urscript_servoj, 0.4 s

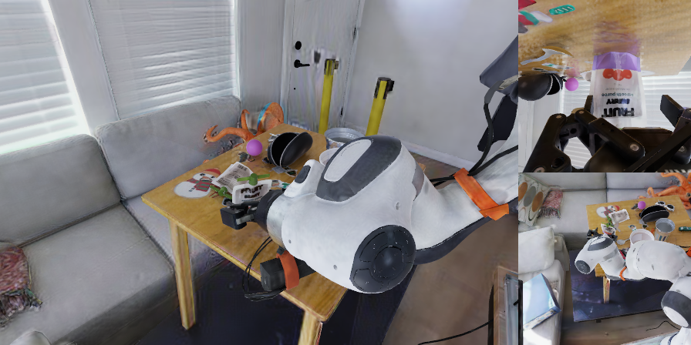R joints 56 10 -23 -124 -85 128 126, 619 211 72, 78 -46 -42, 50 87 -1, 88. Camera 339 593 429, 48 -70 -52, -83 -56 1
servoj([0.9719, 0.1723, -0.3983, -2.1572, -1.4840, 2.2332, 2.1959])
rq_move(1)

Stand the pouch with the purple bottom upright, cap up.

servoj([1.0331, 0.0322, -0.3495, -2.2244, -1.4133, 2.1100, 2.1202])
rq_move(0)
